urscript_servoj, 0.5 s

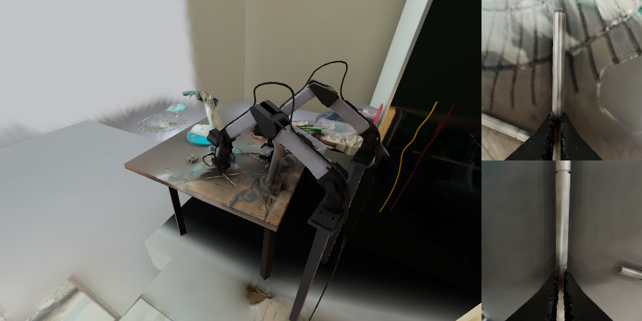R joints 25 145 99 -43 -3 -74, 408 -29 13, -1 5 -100, 99 16 0, 7. L joints 0 152 113 -35 2 13, 546 220 14, 27 -4 -96, -24 -97 -3, 7. Camera -78 815 645, 53 -64 -55, -77 -64 0
servoj([0.4431, 2.5285, 1.7333, -0.7558, -0.0537, -1.2968]) # right
rq_move(236) # right
servoj([-0.0057, 2.6597, 1.9654, -0.6039, 0.0290, 0.2325]) # left
rq_move(236) # left

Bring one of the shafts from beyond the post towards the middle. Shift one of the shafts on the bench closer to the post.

servoj([0.4437, 2.3568, 1.7999, -1.0008, -0.0918, -1.2714]) # right
rq_move(255) # right
servoj([-0.0051, 2.4873, 2.0038, -0.8343, 0.0365, 0.2666]) # left
rq_move(255) # left
